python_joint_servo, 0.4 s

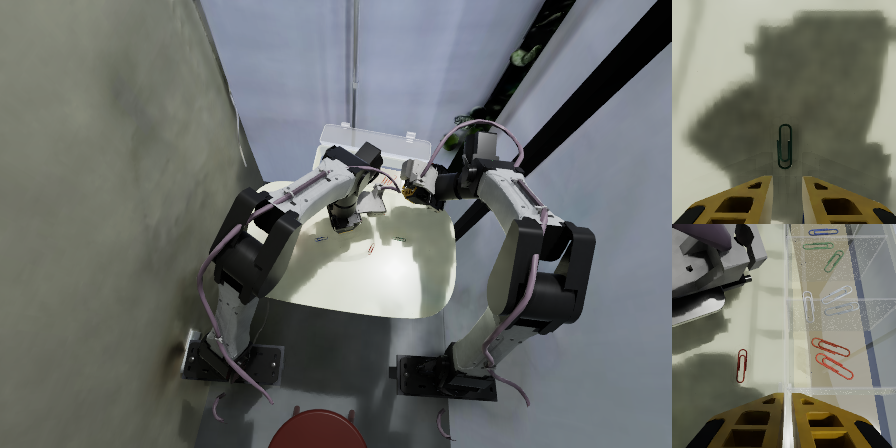R joints -4 110 74 -38 -45 -83, 403 -134 94, 23 70 -67, 97 -15 18, 2. L joints -33 123 92 -61 1 38, 336 15 34, -2 1 -100, -94 -33 1, 13. Camera 8 16 817, 38 2 -92, 7 -100 1
right.servo_j([-0.061, 1.912, 1.292, -0.672, -0.787, -1.441])
right.gripper.move(0.002)
left.servo_j([-0.572, 2.139, 1.609, -1.068, 0.010, 0.670])
left.gripper.move(0.013)

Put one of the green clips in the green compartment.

right.gripper.move(0.000)
left.servo_j([-0.572, 2.157, 1.582, -1.016, 0.010, 0.670])
left.gripper.move(0.031)
